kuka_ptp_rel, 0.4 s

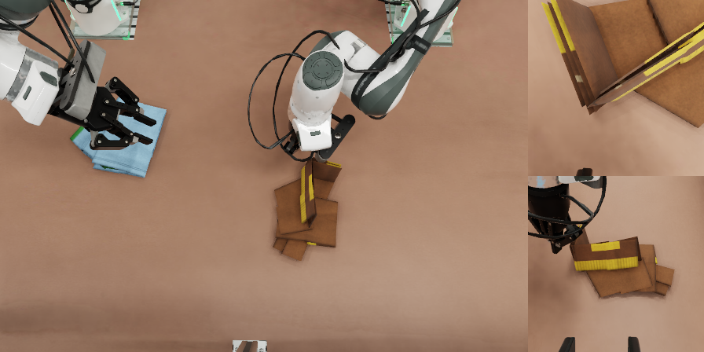R joints 25 3 -7 -110 48 123 -93, 568 -197 383, 7 69 -72, 100 -7 3, 37. L joints -28 25 -13 -108 2 131 -97, 476 111 126, -4 -2 -100, 81 -59 -2, 0. Camera 873 28 1040, -32 -1 -95, -2 100 0

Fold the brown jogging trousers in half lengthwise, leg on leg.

R: PTP_REL {A1 0.11, A2 0.05, A3 -0.19, A4 0.04, A5 0.01, A6 -0.06, A7 -0.06}
R: GRIP(36.0)
L: PTP_REL {A1 1.06, A2 1.12, A3 1.09, A4 -1.21, A5 0.01, A6 2.33, A7 1.97}
L: GRIP(0.0)
